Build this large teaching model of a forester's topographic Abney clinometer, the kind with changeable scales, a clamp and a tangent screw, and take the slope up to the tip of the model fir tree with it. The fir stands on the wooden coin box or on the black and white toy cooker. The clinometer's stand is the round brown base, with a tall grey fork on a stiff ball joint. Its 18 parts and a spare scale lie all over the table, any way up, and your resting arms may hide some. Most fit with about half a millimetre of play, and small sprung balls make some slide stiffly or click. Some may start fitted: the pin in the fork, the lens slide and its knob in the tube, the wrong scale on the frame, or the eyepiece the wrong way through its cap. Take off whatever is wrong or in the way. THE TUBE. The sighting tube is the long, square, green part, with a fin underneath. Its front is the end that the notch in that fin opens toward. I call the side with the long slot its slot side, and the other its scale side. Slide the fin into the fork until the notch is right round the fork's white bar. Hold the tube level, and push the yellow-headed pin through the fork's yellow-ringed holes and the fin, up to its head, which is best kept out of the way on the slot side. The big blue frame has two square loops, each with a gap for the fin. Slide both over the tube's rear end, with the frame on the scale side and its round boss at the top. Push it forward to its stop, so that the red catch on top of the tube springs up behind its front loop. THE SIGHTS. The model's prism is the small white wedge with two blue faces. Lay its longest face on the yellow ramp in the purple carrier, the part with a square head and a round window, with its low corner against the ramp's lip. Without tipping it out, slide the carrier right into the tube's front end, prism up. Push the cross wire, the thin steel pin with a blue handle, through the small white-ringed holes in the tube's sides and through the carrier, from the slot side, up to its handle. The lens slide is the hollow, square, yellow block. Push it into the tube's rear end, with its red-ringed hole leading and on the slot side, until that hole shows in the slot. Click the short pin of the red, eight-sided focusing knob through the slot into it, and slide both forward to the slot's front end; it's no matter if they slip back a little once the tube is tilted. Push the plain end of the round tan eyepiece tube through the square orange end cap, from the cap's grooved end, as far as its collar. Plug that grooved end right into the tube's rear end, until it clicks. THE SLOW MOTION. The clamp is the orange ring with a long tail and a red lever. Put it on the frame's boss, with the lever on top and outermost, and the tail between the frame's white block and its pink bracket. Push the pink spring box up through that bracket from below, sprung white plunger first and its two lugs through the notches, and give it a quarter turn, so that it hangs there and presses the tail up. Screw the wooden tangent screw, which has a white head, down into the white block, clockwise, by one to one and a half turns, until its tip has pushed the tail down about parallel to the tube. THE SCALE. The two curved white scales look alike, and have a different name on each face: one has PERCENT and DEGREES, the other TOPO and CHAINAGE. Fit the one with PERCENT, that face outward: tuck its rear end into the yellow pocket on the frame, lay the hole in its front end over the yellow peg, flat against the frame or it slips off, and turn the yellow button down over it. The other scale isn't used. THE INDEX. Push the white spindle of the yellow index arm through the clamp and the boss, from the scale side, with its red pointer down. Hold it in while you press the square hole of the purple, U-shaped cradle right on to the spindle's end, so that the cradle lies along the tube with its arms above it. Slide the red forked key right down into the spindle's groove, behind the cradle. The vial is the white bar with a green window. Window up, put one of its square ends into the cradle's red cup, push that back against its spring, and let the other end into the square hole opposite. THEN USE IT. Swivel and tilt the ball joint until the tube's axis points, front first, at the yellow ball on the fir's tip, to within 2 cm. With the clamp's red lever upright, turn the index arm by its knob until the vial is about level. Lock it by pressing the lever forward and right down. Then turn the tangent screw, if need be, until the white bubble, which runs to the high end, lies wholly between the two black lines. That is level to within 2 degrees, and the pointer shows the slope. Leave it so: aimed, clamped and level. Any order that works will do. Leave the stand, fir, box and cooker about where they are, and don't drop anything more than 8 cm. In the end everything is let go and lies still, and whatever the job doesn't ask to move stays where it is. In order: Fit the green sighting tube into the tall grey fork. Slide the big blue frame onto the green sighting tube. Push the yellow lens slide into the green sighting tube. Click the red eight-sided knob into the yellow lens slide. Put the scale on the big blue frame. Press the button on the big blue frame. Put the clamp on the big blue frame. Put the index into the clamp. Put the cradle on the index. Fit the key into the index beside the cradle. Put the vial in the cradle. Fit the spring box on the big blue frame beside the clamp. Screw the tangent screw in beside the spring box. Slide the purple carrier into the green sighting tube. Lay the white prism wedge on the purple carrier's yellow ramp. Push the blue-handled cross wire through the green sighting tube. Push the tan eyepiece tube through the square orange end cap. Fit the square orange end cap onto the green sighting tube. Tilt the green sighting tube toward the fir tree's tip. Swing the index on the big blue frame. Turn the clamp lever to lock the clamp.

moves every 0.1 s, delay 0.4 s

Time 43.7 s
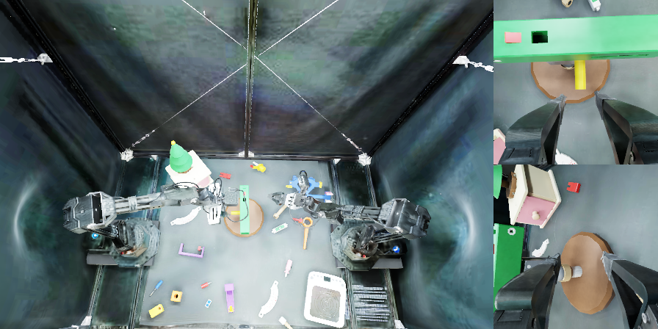C564 R533782354425550543562576519043 L488771333551586503504501400029

R524492522501502487500
R528491519500501487500
R532489517499500486500
R530489516498502488500
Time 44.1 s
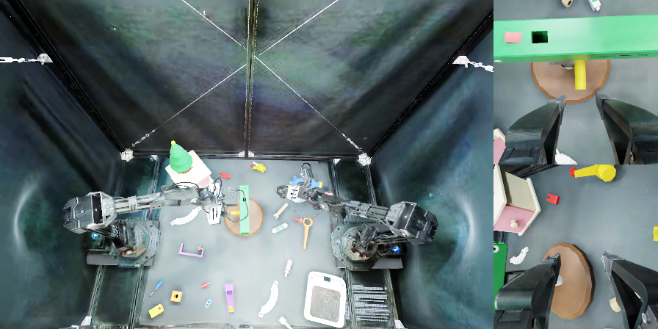C564 R542780362436561546574564518043 L488771333551586503504501400029

R532489512497502489500
R534486509497500487500
R536486509497500487500
R536484505496500488500
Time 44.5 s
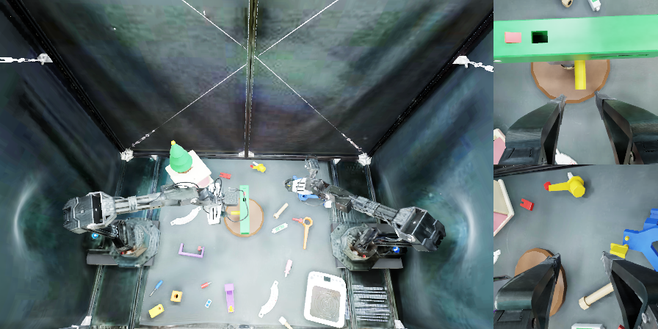C564 R553778368447571546585550519043 L488771333551586503504501400029

R537483502495499488500
R536484500495500489500
R531485499496500491500
R525487497496499493500
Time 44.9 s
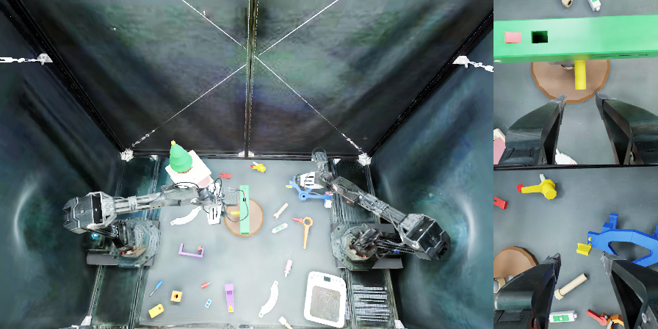C564 R565774370459581543591536519043 L488771333551586503504501400029

R521490497496500495500
R516490498497500496500
R510493500498501497500
R508494500
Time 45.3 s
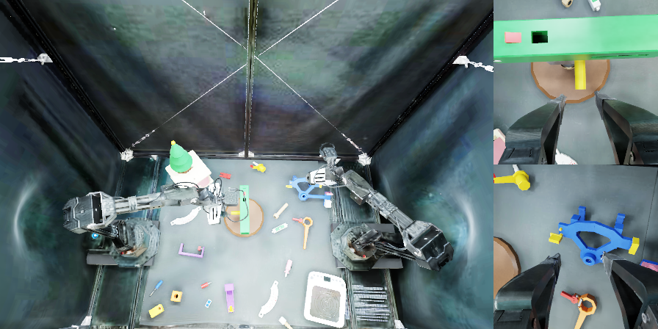C564 R576769369469587537595525520043 L488771333551586503504501400029

R508494500499501499500
R508494500499500499500
R507494500498500498500
R507495500
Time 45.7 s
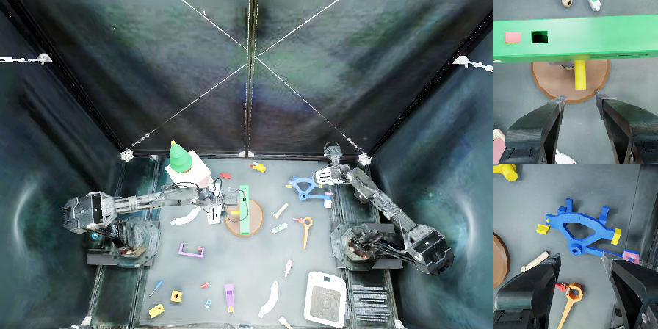C564 R581767367472590535595522520043 L488771333551586503504501400029

R507495500498501498500
R505496502
R502497502
R501498503
